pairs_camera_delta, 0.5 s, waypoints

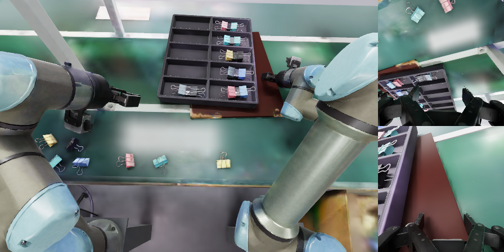R 398 -224 929, -8 -20 98, 97 22 13, 74. L -181 -89 529, 20 -11 97, -93 -33 15, 80. Camera 748, 1 -44 -90

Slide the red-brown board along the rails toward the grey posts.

R: position x=-19 y=-6 z=-3 rotation rx=+0.5 ry=+0.2 rz=+0.1 grip=-1 | L: position x=+0 y=+0 z=+0 grip=+1
